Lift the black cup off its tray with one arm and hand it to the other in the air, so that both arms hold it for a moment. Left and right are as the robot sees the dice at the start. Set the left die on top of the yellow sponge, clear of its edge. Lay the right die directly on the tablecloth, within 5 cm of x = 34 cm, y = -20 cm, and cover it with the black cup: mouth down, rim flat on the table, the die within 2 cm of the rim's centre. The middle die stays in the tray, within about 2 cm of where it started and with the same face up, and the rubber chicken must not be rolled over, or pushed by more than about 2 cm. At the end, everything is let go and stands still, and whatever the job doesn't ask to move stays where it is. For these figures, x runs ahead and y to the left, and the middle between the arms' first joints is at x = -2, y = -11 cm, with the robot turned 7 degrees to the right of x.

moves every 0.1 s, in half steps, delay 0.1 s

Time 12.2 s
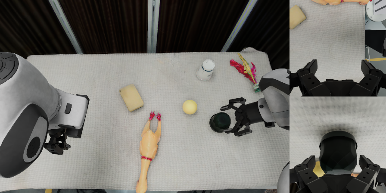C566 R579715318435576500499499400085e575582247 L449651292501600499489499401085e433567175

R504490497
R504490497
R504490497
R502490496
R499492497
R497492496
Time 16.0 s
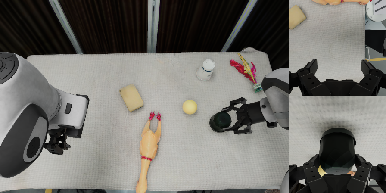C566 R580711318435576502499502400066e574579243 L449651292501600499489499401085e433567175

R467408482493500501490
R468420480491498500490
R457424474492498498490
R450428470492498498490
R444426469492500498490
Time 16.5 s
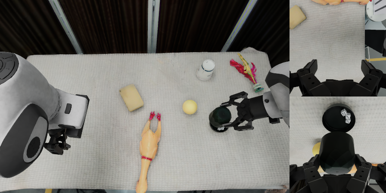C566 R573697318434575503499503400066e571572234 L449651292501600499489499401085e433567175

R434430466493500496490
R427434467493500496490
R427442467494500494490
R423458465494500494490
R420472463494500494490
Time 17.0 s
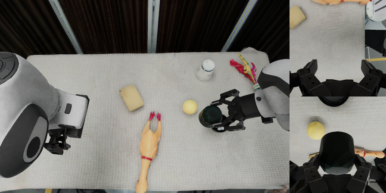C566 R559685314434575502499502400066e567566223 L449651292501600499489499401085e433567175

R417480464494500494490
R414486466494502494490 L503504499499500497500
R410486469496504495490 L506506501500500496500
R408484472496504498490 L509510500500498491500
R435486481 L509510500500498491500
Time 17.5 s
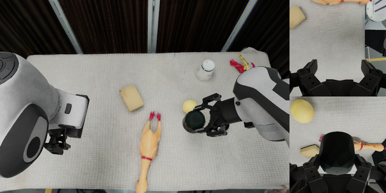C566 R541684308435576500501501400066e564563215 L449651292501600499489499401085e433567175

R437484482 L516520500499498486500
R433484484496506498490 L522528498500498479500
R419482481496506498490 L528538499498498474500
R435484485496506498490 L522534498497500480500
R430482482 L526538498498500478500
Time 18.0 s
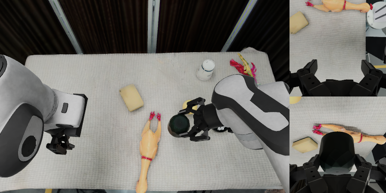C566 R528683304435576500501500400066e561562211 L451654292511599499492500400085e432567175

R428482481 L531542501498500474500
R418482480 L538548502498498470500
R436484483 L529542502497498476500
R432484483 L528544499497498476500
R427482483 L531542501497498473500
